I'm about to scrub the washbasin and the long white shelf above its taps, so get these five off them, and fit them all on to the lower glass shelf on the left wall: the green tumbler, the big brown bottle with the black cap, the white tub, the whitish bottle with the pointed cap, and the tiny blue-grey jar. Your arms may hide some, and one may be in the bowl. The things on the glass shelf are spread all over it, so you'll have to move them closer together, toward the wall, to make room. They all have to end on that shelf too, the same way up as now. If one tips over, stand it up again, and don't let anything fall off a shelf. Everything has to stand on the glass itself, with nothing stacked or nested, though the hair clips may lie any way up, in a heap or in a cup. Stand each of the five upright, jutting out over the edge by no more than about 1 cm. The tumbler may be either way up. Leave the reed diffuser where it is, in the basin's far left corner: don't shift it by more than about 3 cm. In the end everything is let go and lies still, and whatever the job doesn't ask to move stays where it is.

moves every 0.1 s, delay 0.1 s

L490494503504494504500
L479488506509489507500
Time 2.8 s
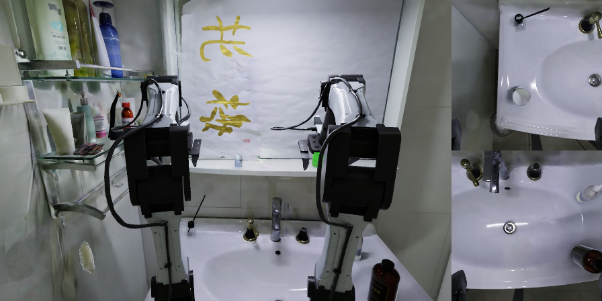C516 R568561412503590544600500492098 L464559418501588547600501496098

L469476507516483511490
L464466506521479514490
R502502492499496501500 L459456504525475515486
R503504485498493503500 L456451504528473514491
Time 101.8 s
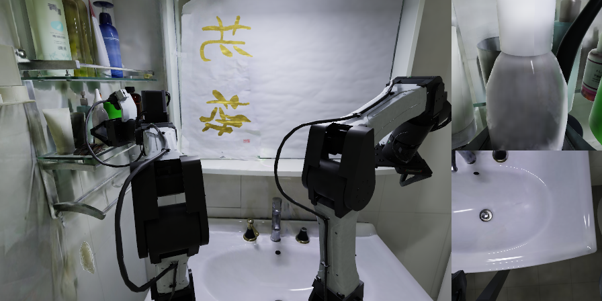C516 R597563389504589546599502487098 L415530408405503530530501596040

hold
L500500499500499501514
L500501498500499501514
L508500491501497500513
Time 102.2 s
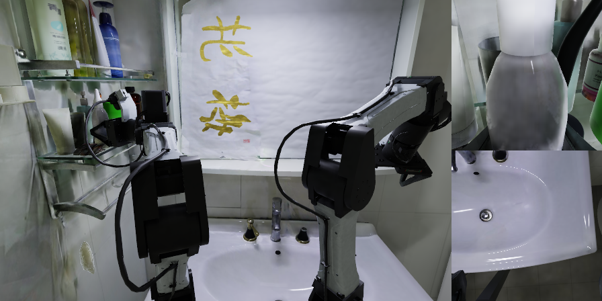C516 R597563389504589546599502487098 L415530407404503529529501596052

L517498485502496500500
L528500481501496499500
L533502478500496499500
L537501490499498499500
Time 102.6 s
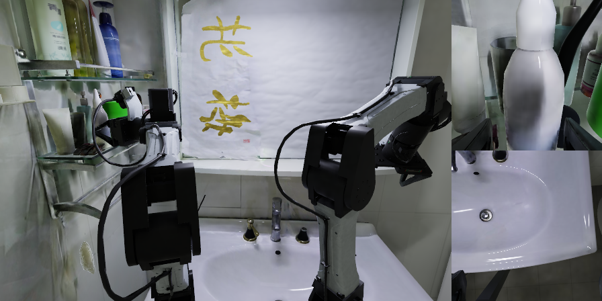C516 R597563389504589546599502487098 L424529404404502528528499596053

L539498502499501499500
L546493524499507499500
L551491540499511498500
L553492549498513499500
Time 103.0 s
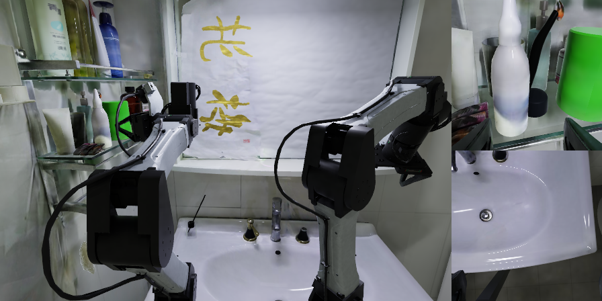C516 R597563389504589546599502487098 L441524413408503540540496592053

L552495550497513499500
L544498541498511499500
L537495531499509499500
L525495519500506499500
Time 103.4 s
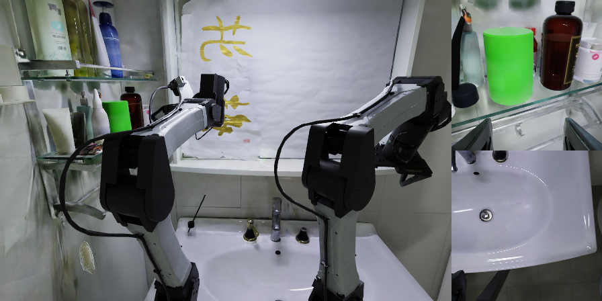C516 R597563389504589546599502487098 L455523427414505551551498586053

L518497513500504500500
L509502508498502501500
L504506506497501502500
L502505504497501502500
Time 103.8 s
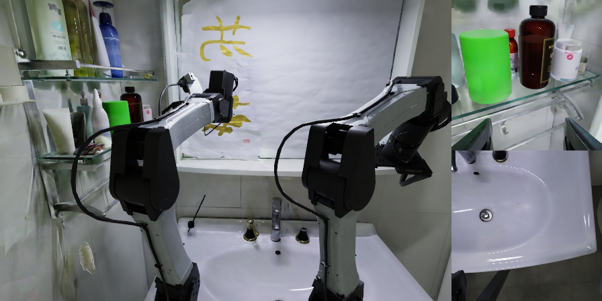C516 R597563389504589546599502487098 L459522430416505554554498584053

L501504503
L501505503497501501500
L501506502497501501500
L502506502497501501500
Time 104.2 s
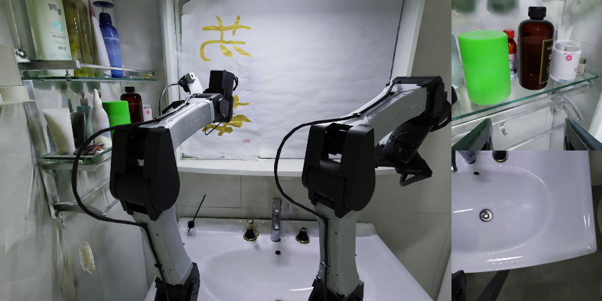C516 R597563389504589546599502487098 L459521430416505554554498584053

L502505502
L501505502
L501505503
L501505503
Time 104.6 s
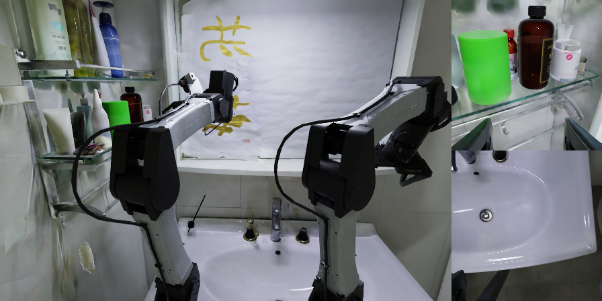C516 R597563389504589546599502487098 L459522430416505554554499584053

L502505503
L502505503
L502505503
L501505502
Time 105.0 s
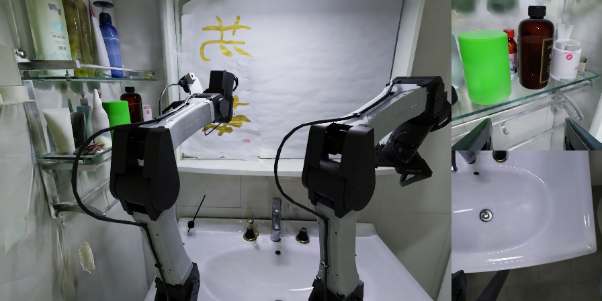C516 R597563389504589546599502487098 L459522430416505554554499584053

L501505503
L501505502
L501505503
L502505503
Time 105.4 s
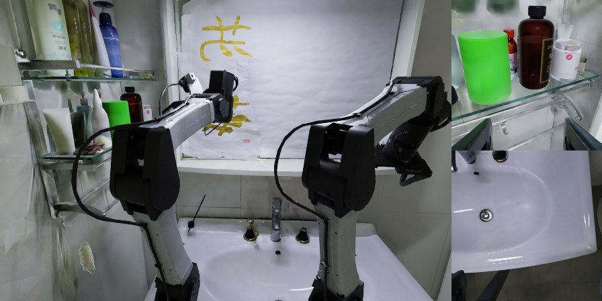C516 R597563389504589546599502487098 L459522430416505554554499584053

L502505502
L502505502
L501505502
L501505502
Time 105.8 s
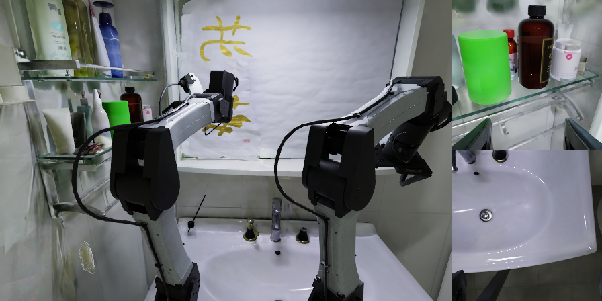C516 R597563389504589546599502487098 L459522430416505554554499584053

L501505502
L501505502
done
